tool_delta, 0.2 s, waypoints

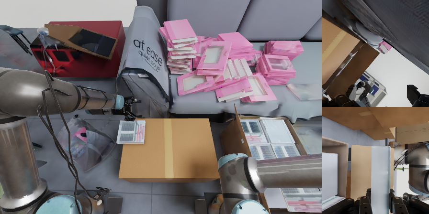R 673 700 24, -93 38 0, -38 -93 0, 30. L -120 709 430, 100 0 -2, 2 -77 64, 87. Camera 778, -1 85 53, 100 1 0

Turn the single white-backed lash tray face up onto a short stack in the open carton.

R500500500500500500470 L514445390499500477501
